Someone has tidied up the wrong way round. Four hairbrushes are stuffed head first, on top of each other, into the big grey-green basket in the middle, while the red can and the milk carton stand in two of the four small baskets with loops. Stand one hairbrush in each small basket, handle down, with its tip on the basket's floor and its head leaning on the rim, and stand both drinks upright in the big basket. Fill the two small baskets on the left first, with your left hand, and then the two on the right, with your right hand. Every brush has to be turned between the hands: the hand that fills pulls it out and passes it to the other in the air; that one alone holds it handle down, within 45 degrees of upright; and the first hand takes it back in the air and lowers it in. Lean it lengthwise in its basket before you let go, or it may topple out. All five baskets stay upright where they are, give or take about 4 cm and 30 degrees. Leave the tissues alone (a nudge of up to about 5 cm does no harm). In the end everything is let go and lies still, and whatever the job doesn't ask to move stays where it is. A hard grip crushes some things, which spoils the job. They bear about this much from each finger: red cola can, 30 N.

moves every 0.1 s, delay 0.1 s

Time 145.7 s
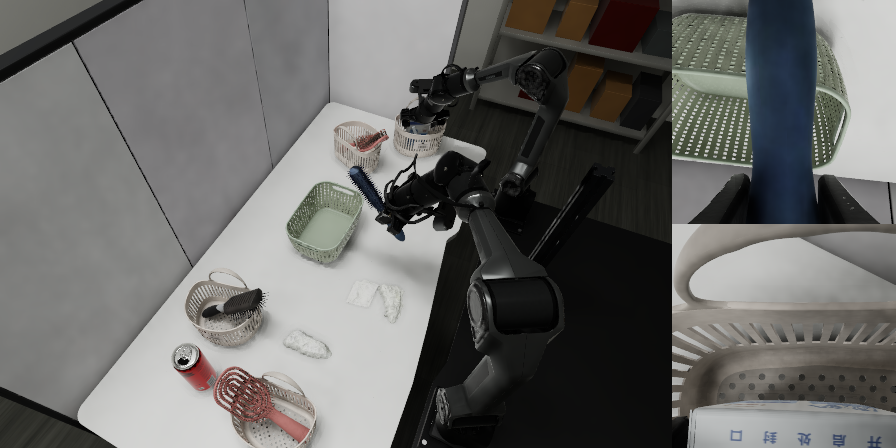C552 R560705509495587549600502506075 L519668390456584530460511409023

R498505500499499500484
R498504500499499500484
R499504500499500499484
R499504500499500499484
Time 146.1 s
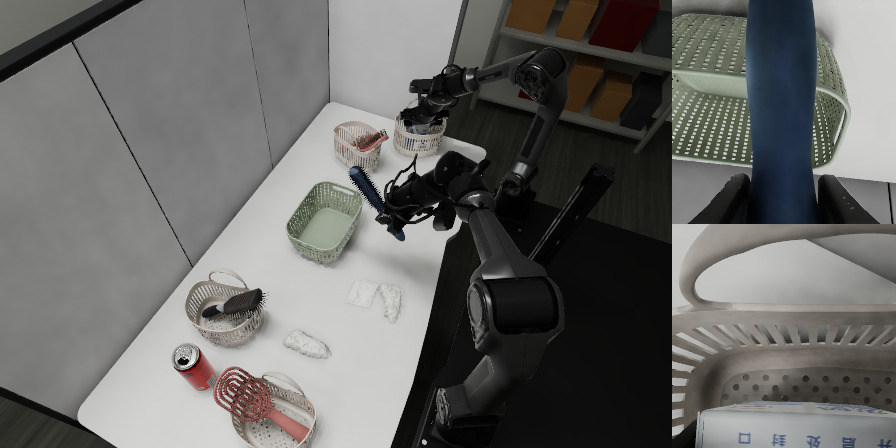C552 R560705509495587549600502506064 L519668390456584530460511409023

R500504499500500499492
R500503499500500499492
R500499499499500500492
R500495499
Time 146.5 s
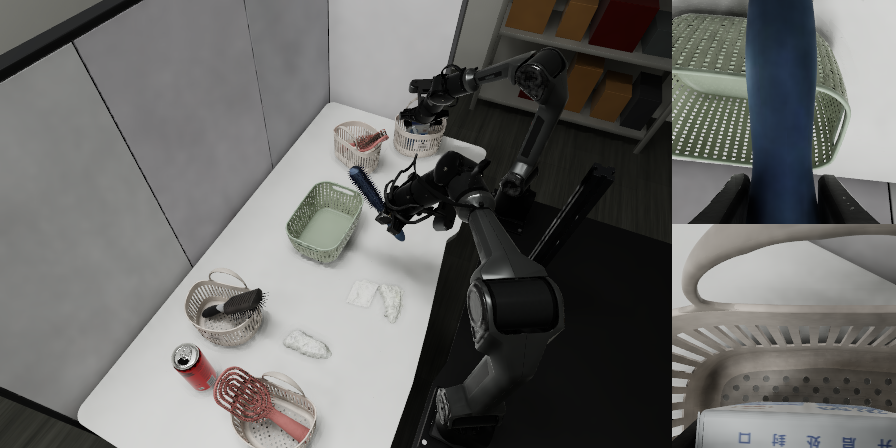C552 R560705509495587550600502507063 L519668390456584530460511409023

R501482499
R502469498
R502450498
R501433500503501502490
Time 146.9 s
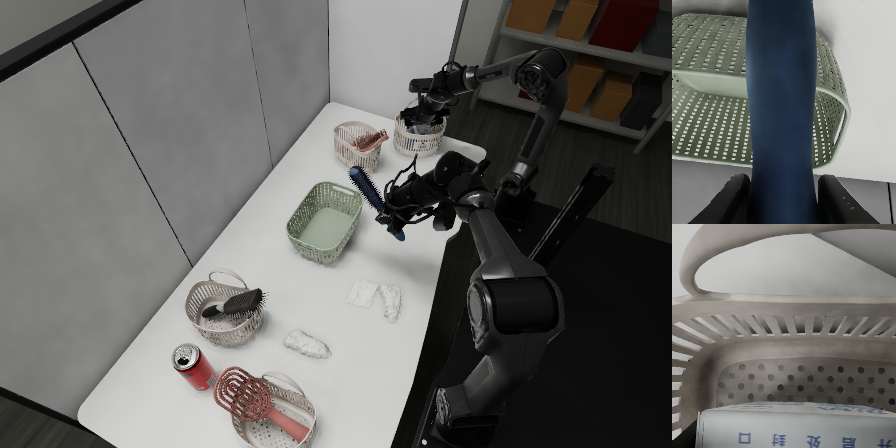C552 R560703508497589546600500507063 L519668390456584530460511409023

R492425499504498503490
R486425496504495504490
R471433490504490505490
R459440485504486505490
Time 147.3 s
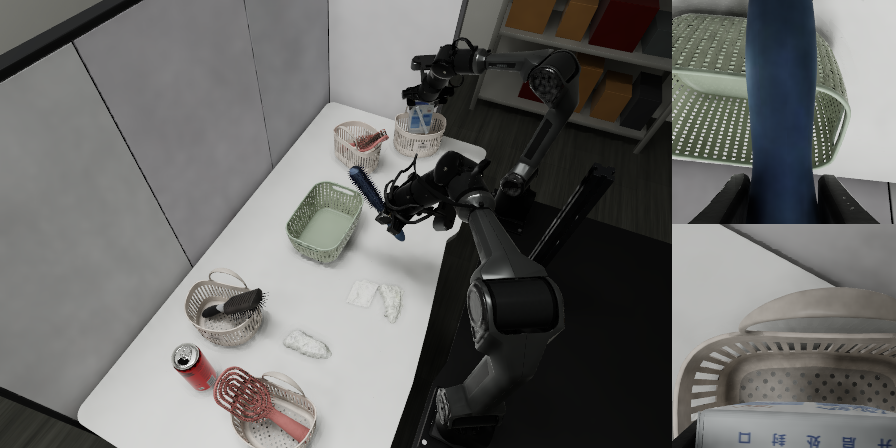C552 R557682508495588548599500510063 L519668390456584530460511409023

R455452483504484506490
R456462482504485505490
R459470483504485505490
R470476487503489504490
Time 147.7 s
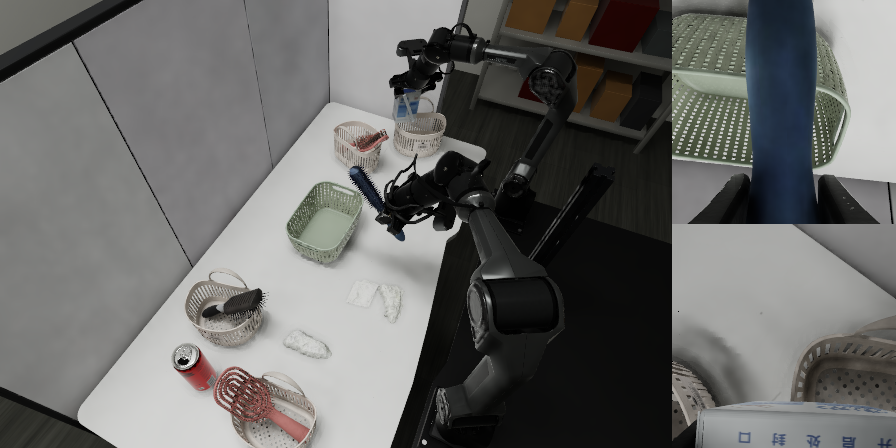C552 R543672503484586548596502527063 L519668390456584530460511409023

R470475485503489505490
R467473482503489505490
R463471479504487506490
R470473483503490506490
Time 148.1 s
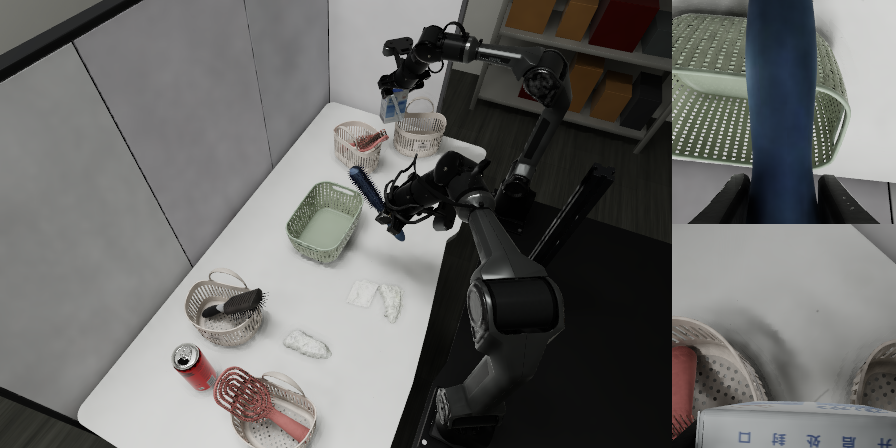C552 R535669499478585548593503537063 L519668390456584530460511409023

R472473481503489506490
R470472478503488506490
R466470474503487506490
R473473479503490506490
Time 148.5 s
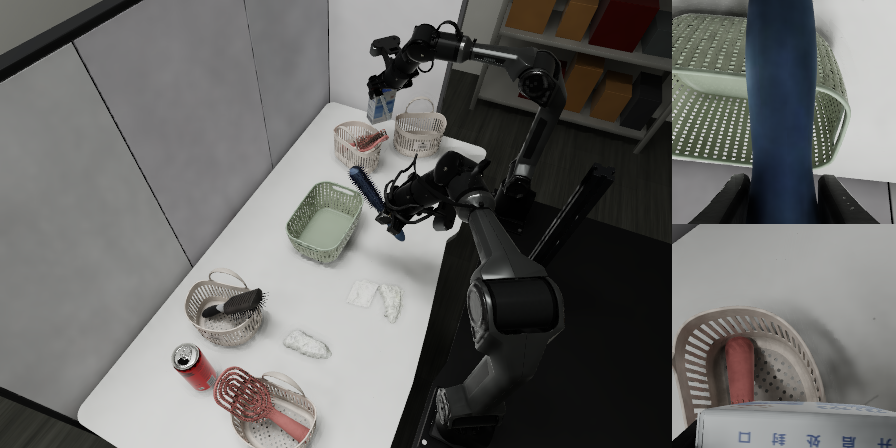C552 R523665492469584545587505550063 L519668390456584530460511409023

R475474476503489506490
R474474473503488506490
R470472468503487506490
R477474475502490506490
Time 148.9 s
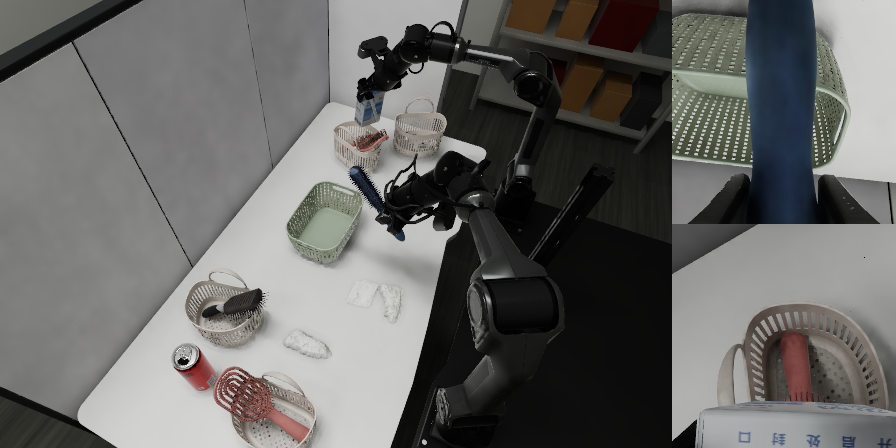C552 R515661485462582543580505560063 L519668390456584530460511409023

R479477472502490505490
R479480468502488504490
R476481463502487504490
R481481471501489505490
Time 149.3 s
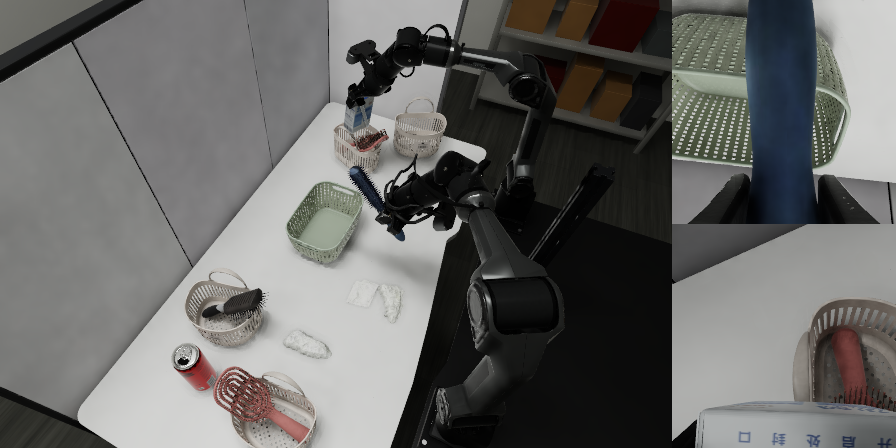C552 R508660476458582539572504570063 L519668390456584530460511409023

R483482470501490505490
R483484465501489505490
R481484460501487504490
R485484467501490504490
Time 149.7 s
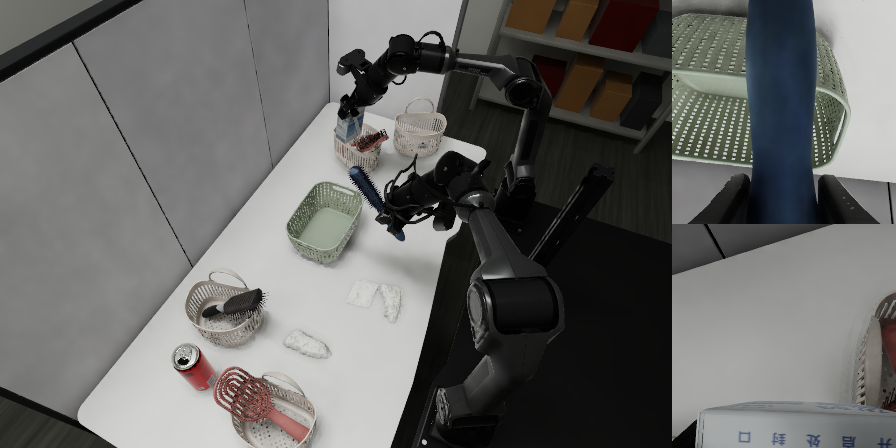C552 R502661465454582534563504577063 L519668390456584530460511409023

R486484467501490505490
R487484464501489504490
R485484458501487504490
R488483466501490505490
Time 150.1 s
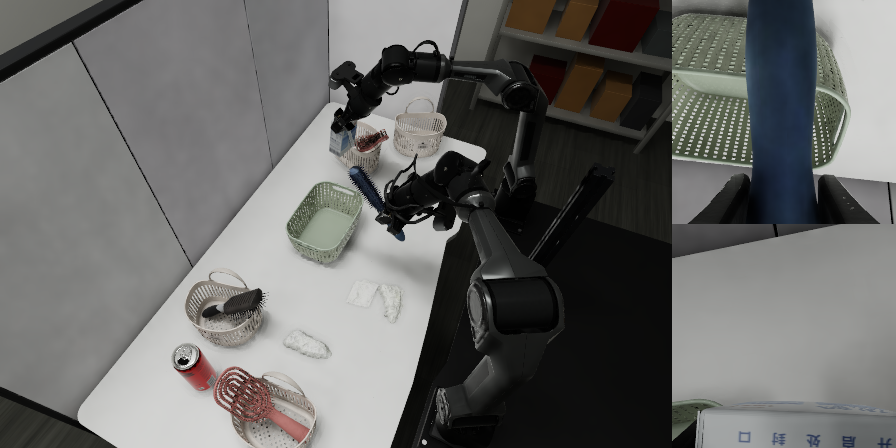C552 R497662454451583529554502584063 L519668390456584530460511409023

R490484465501490505490
R491484462500489505490
R489484459500488505490
R491483466500490505490
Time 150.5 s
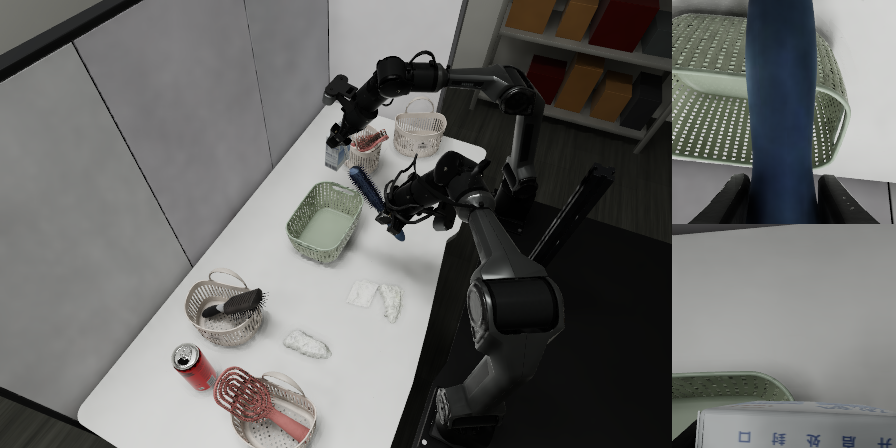C552 R495664443450583524544501590063 L519668390456584530460511409023

R493482469500491505490
R494482473500492505490
R495482475500493505490
R496482478500494505490
